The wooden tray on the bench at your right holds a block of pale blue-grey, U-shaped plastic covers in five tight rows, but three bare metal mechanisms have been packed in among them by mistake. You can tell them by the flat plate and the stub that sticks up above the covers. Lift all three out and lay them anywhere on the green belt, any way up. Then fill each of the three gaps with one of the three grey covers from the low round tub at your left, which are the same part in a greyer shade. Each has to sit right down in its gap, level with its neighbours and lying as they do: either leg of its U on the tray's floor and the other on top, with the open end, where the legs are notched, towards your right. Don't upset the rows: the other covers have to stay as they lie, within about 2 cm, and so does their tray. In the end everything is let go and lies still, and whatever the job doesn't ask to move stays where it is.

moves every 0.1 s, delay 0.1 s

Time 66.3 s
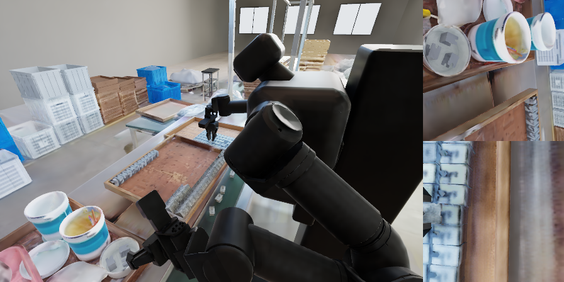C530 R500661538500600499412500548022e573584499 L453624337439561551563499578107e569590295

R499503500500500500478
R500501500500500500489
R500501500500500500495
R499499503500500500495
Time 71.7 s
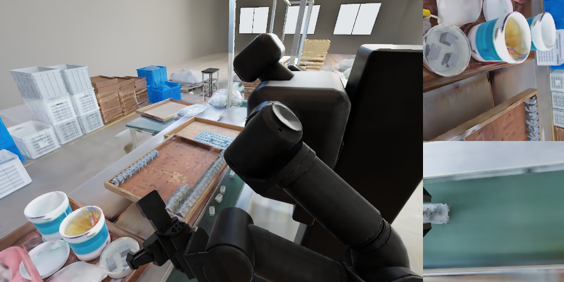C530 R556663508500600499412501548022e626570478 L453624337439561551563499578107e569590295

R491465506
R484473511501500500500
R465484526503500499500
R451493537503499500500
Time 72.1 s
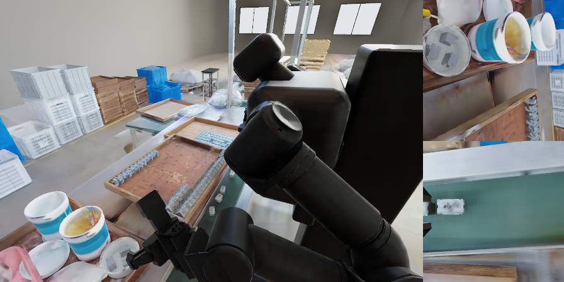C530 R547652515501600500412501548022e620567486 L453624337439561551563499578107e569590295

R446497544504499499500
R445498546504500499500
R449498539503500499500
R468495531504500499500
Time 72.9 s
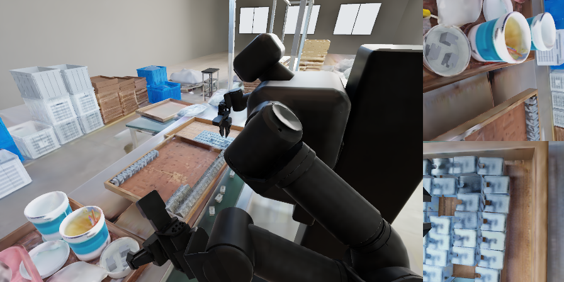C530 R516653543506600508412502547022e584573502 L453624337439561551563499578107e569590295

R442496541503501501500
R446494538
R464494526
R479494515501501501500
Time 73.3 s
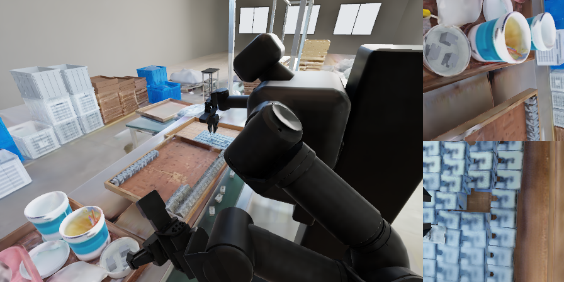C530 R499652555506599509412501548022e566580501 L453624337439561551563499578107e569590295

R492497507
R497498501
hold
hold
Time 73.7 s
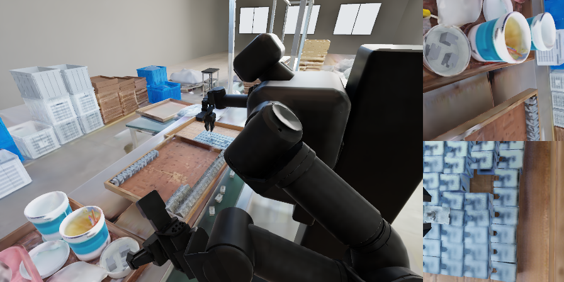C530 R497652557505599510412500548022e561580501 L453624337439561551563499578107e568590294

R500503502 L496503502498501499460
R500506503500502500500 L493507504497502498460
R501516504500504500500 L478519512491508494460e442513464
R501524506500505500500 L466532517485512490460e405519455
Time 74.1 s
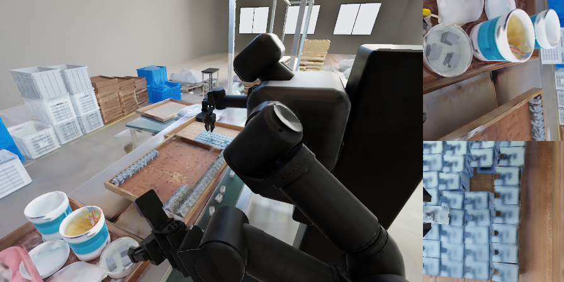C530 R497655558505599510413499550022e559580500 L450629339445568549566500575066e554593289

R502519504500504499500 L455535523483517489472
R500510503500503500500 L452539526483519487484
R499504502500501501478 L451537524484519488500
R500502501500500500478 L454536523485518488500
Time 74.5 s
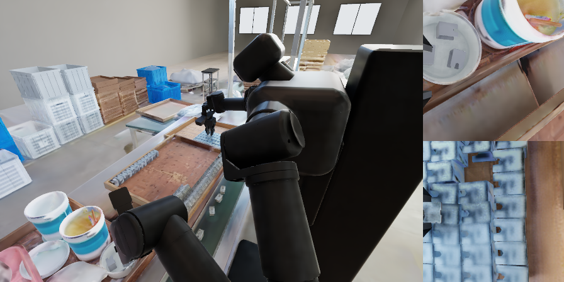C530 R498661559506599510416500554012e555581499 L432646348471587540584502555039e513595280

R500501500500500500489 L468526515489512491500
R500500500500500500495 L479513508494507495500
R499498503500500500495 L491506504498503498500
R498496506500500500495 L496501501
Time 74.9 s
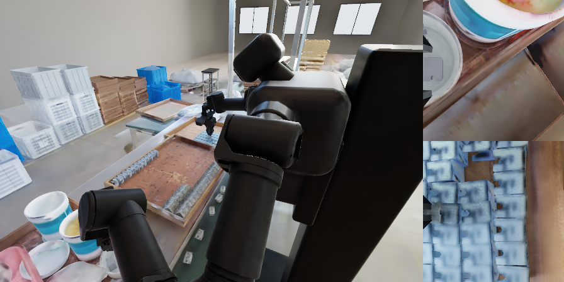C530 R498661560506599510415500553006e553580499 L423653353484593534590499544039e489590283

R498496508
R497498509 Le497494497
R498496505 Le497494497
R498492501 L498499498
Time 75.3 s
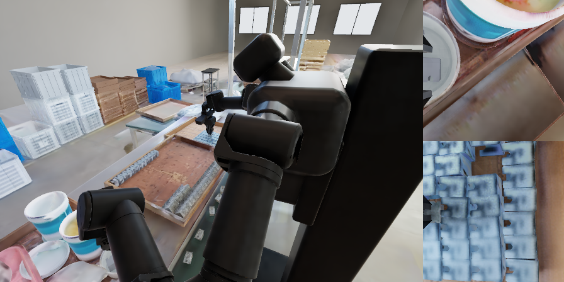C530 R497660562506599510416500554006e552579499 L423653353484593533590500544039e488589283

R499481499
R500472498
R499469498
R499471498
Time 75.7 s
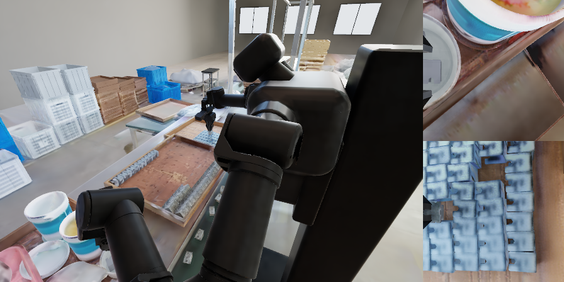C530 R497649561507599510416500554006e556578501 L423653353484593534590500544039e488588283

R499482499
R499492500
R500498499
Le498495498
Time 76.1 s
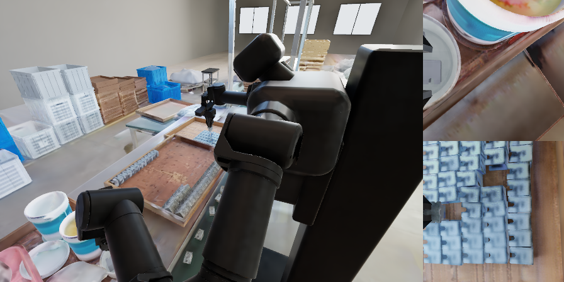C530 R497646561506599510415500553006e559577502 L423653353484593533590500544039e488588283

Le498495498
hold
hold
hold
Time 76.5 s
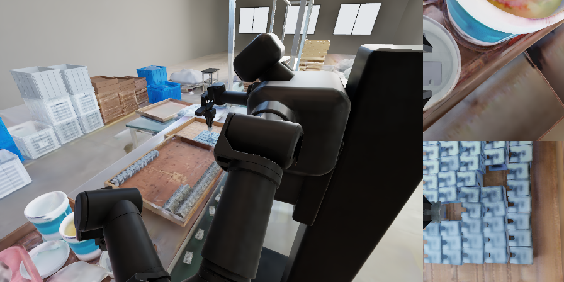C530 R497646561506599510416500554006e559577502 L422653353484593533590500544039e487587282

hold
hold
hold
hold
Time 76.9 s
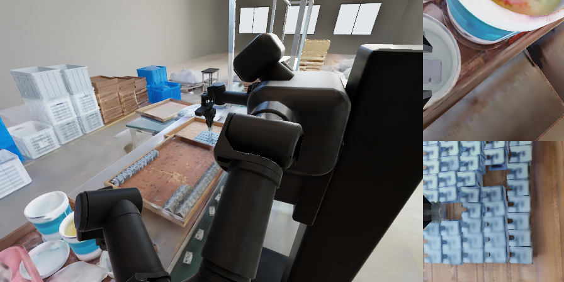C530 R497646561506599510416500554006e560578502 L423653353484593533590500544039e487587282

R505500498 L500503500
R510500496 L500506500
R530501489 L501512500
R547501482 L502517500500499500500
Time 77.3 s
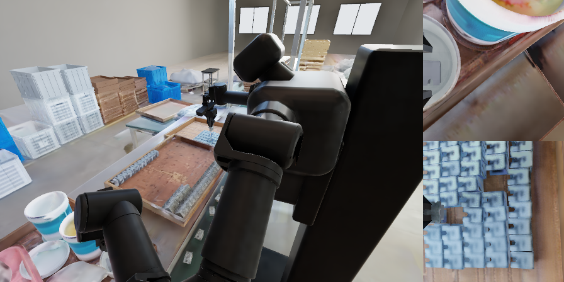C530 R502645559505599509416499554006e569576502 L422655353483593534590500544039e488588283

R562503478 L503517500
R566503475 L503515500
R564504480501500498495 L502513500
R544504484501499497495 L502509499
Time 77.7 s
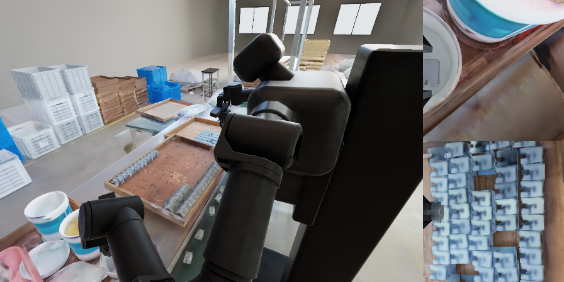C530 R526645550503599510417497555006e593568503 L423661353483593534589500545039e489589283

R536506482499498496495 L501508499
R533503486500499498495 L501506500
R550502484e547524468 L502505501
R563502477 L501504500
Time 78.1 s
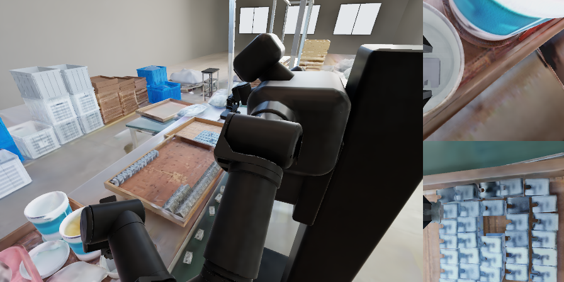C530 R541645544507599511415500553006e608562497 L423663353483593533589500545039e489590284

R566504475 L501503500500500500462
R562503478 L501502500500500500462
R545513484 L501502500500500500471
R529522490 L501502500500500499471
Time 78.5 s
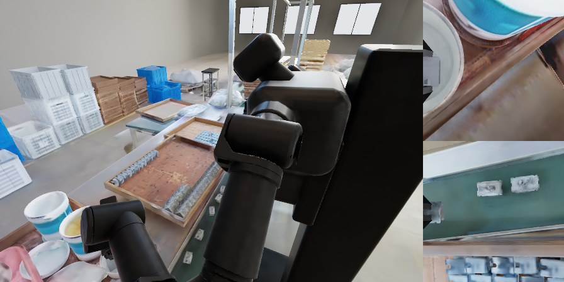C530 R565649534506599511416499554006e625569481 L422663353483593534589500545030e489590284

R514531495 L502495500499500499471
R508538498 L502489500
R502537500 L499483501
R501534501 L497482500
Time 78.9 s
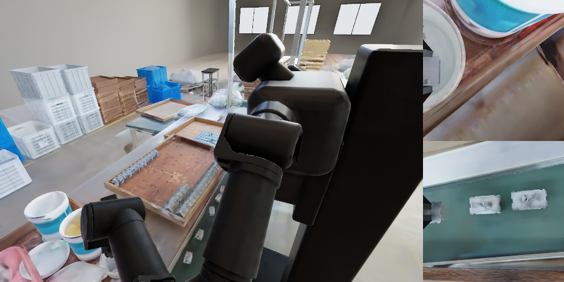C530 R567663533506599510416499554006e625571479 L423660353484593532589500545030e488589284

R502522501 L498489501
R502512501 L499495501
R501505502500500500517
R501503502500500500517
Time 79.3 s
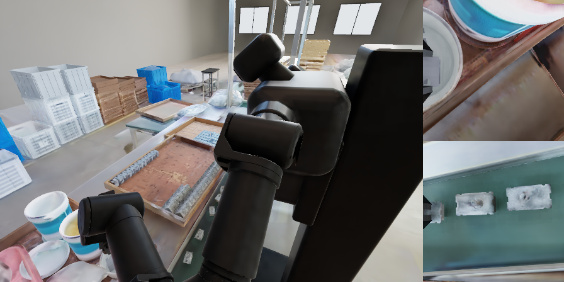C530 R568668533506599510416500554008e623572481 L423658353484593533589500545030e488589283

R501502501500500500514
R501501501 Le498495497
Le498495497
L498500499
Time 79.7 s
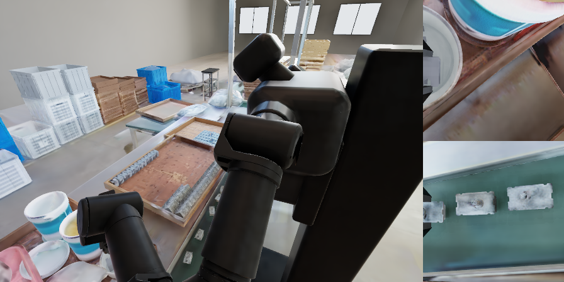C530 R568668533506599510416500554022e623572481 L423657353484593533589500545030e488588283

hold
hold
hold
hold
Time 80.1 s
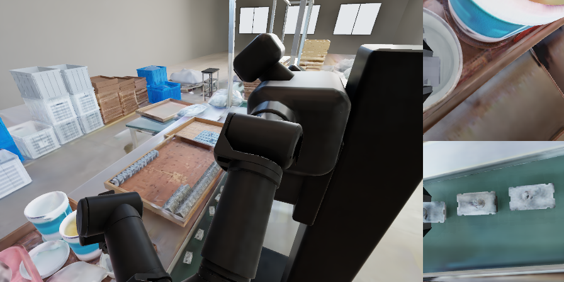C530 R568668534506599510416500554022e623572481 L423658353484593533589500545030e487588283

hold
hold
R500494500500500500512 L500495500
R500488500500500500512 L500490500
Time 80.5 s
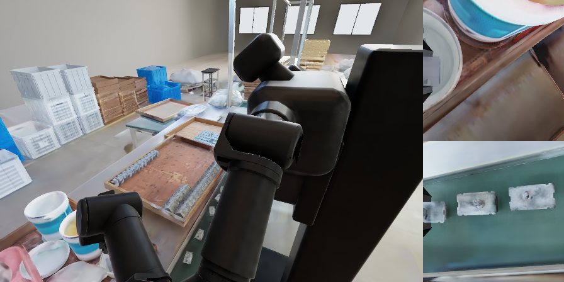C530 R568667534506599510416500554029e624571480 L423657353484593533589499545030e487587282

R497470497499500501508 L499480500
R496455495 L499473500
R483452485493501504500 L502471509503506500490
R471455473485502507500 L506473517504512500490
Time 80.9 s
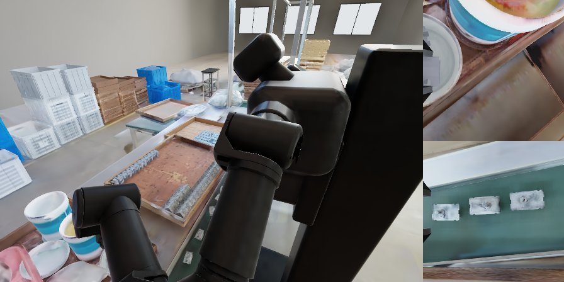C530 R565652530504600503417502555033e626570479 L424648354486593535591498542030e485583281

R460462466481503509500 L514467528507523500490
R452469461478504511500 L520459540510531500490e484467492
R449472458476503511500 L520457542512533502490
R450473457476503510500 L522458544515534502490
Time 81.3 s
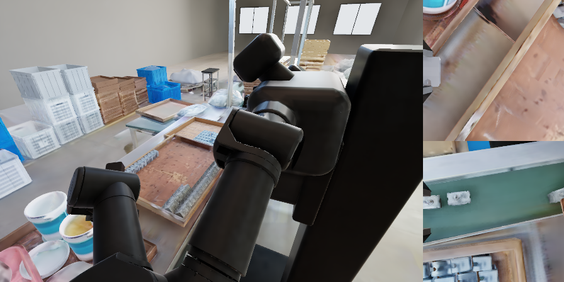C530 R544637512487593466420510559033e622572483 L433630372507584553600495494030e480575279

R451473456476503510500e483501516 L522462543516532503490
R451474455476503509500e483499517 L521465544518531505490
R453475456476502508500 L522468546521530506490
R452474456475502509500 L522470545522528506490
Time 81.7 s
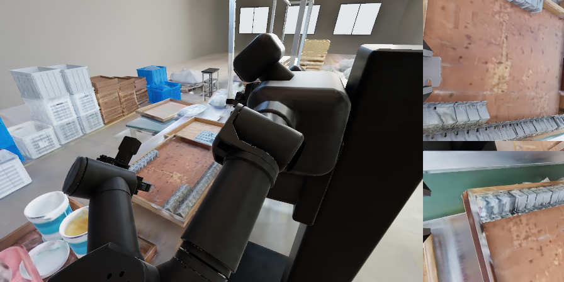C530 R524626493472571435420521557033e614575488 L443614391530568567586511450030e477579285

R452473457475503508500 L522473545524526506490
R452474457475503508500 L521475546526525507490e496540540
R452474457474502508500 L522479546527523508490e498542548
R452474457474501508500e468528499 L521479547529521508490
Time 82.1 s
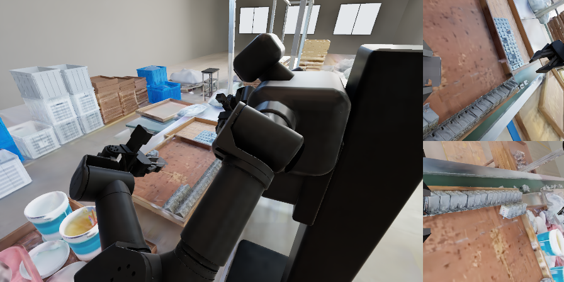C530 R504615475462537415420532550033e603584489 L454604410550545574560544433030e475592302

R451473457474501508500 L521483546530519508490
R452473456474501507500 L522486547531517508490
R452473456474500508500 L522490546531515508490
R453473456474500508500 L521492545531513508490
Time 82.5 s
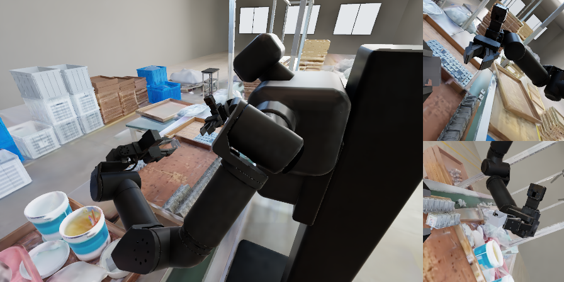C530 R486605460459503409417539539033e591596485 L462598426564520575539575447030e475601323

R463478465479500506500 L515496535524508505490
R473484474485499504500 L510498526516505503490
R485492488492500502500 L504499512508502502490
R495497495e493506492 L501499505
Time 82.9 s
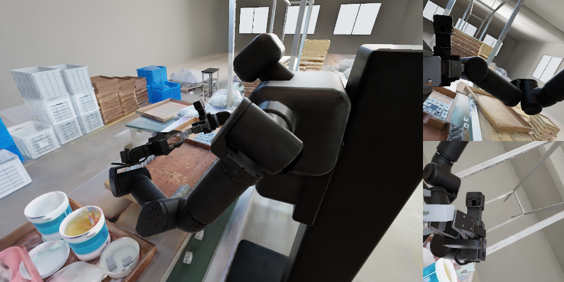C530 R474598449459479411414541530033e580606477 L468597436569504572530589465030e476603343

hold
Le495496498
Le495496498
hold
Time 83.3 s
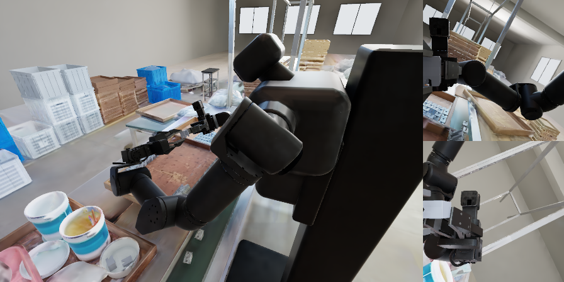C530 R474598449459479411414541530033e579607476 L467597436569504572530589466030e476603343

hold
hold
hold
hold
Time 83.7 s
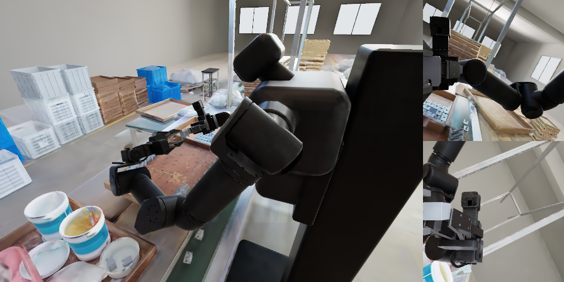C530 R474598449459479411414541530033e579607476 L467597437569504572530589466030e475603343

hold
R498499496
R497498493
R495497489
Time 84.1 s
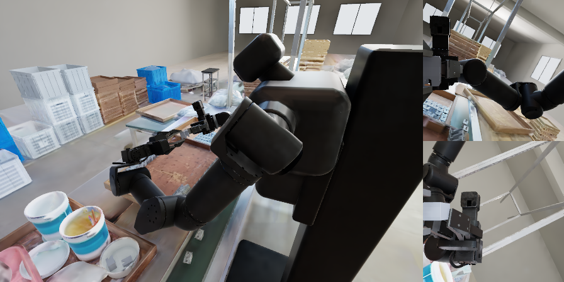C530 R474598447459479411414542530033e578607475 L467597436569504572530589466030e475602343

R494496486500500501500
R495496487 Le493494496
R496497490 Le491493495
R497498494
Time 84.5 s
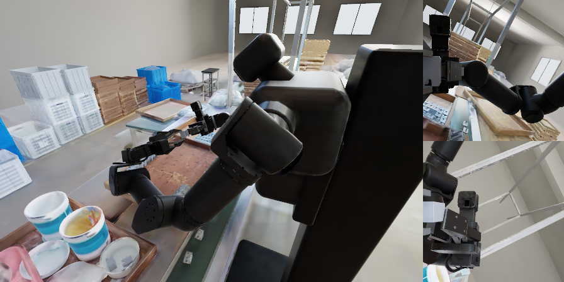C530 R472597443459478411414541530033e577608474 L467597436569505572530589465030e474602342

R497499496
R498499497501500500467
R499499498501500500467
R499499499500500500480
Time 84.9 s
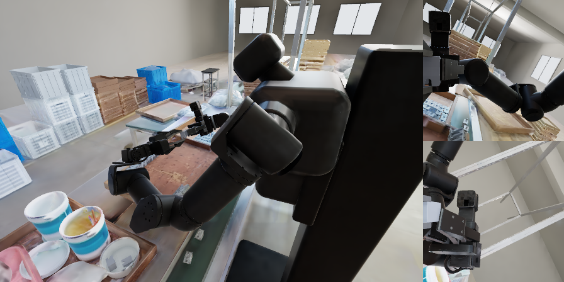C530 R471597442459479411414541530020e577608473 L467597436569504572530589466030e473601342

R499499500500500500481 Le495496498
R499499500500500500481 L500500500500500500516e494495497
L500500499500500500516
L500500499500500500514
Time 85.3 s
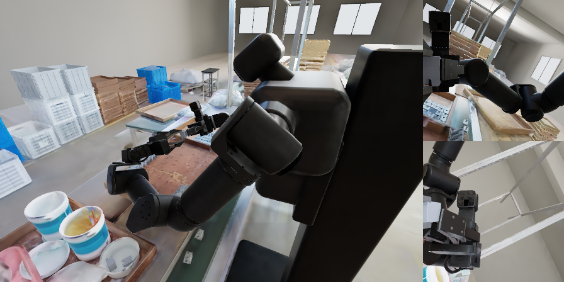C530 R471597442459479411414541530020e577608473 L467597436569504572530589466041e472600341

L500500499500500500505
hold
hold
hold
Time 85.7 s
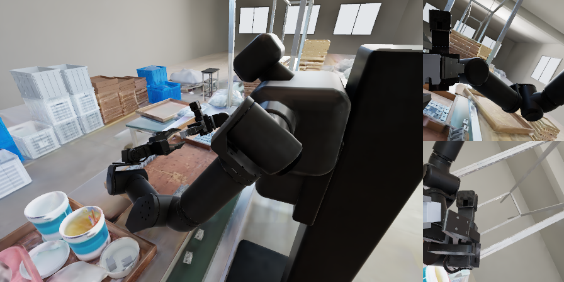C530 R471596442459479411414541530020e577608474 L467597436569504572530589465045e472600340

hold
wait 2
R501501502 L498499497
R502502505 L497498494
R507504515502500500490 L494500488498500501500
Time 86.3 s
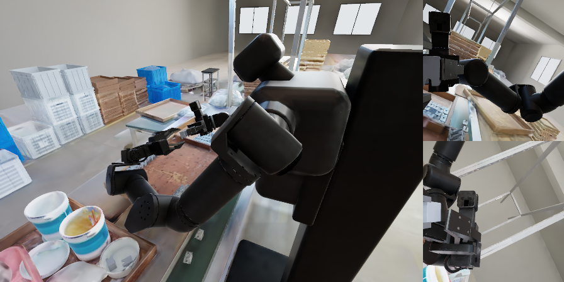C530 R471596442460479411414541530020e577607475 L467596435569504572531589466045e471600338

R511507523505500499490 L493501483497500501500
R517514536514501496490 L487511473488499504500
R522519545522501494490 L483522466479498507500
R527520552528500494490 L476530455471495511500
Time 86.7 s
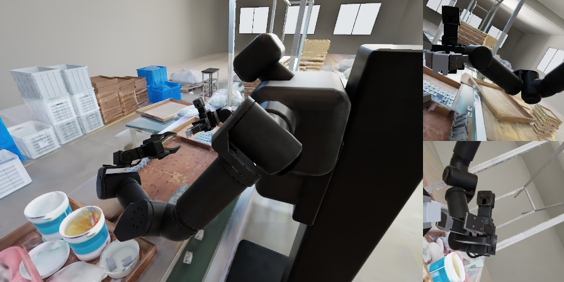C530 R478601456459498409416539538020e583600483 L461601425567520571527583452045e469596327

R530522554531499493490 L474534449466494513500
R531524556531499493490 L472534445466491514500
R531525556530498492490e519466520 L472534446467490514500
R532528556530498491490e516468516 L472535445468488515493
